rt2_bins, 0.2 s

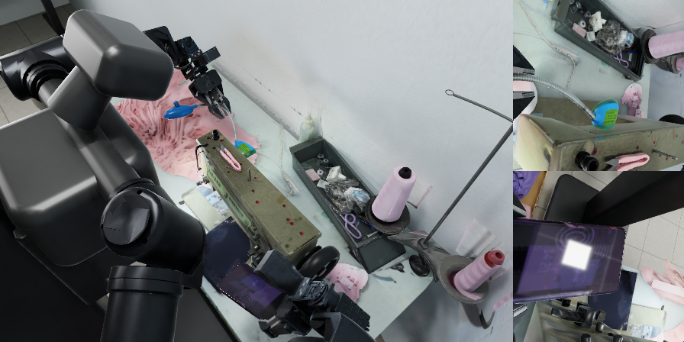R 141 -332 238, -15 50 -85, 96 30 0, 81. L 383 192 250, 9 -74 -66, -99 -11 0, 17. Camera -43 -500 1012, 38 48 -79, 78 -62 0

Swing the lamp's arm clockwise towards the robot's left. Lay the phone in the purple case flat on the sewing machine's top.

0 133 132 142 130 128 125 158 131 127 128 128 128 120 255
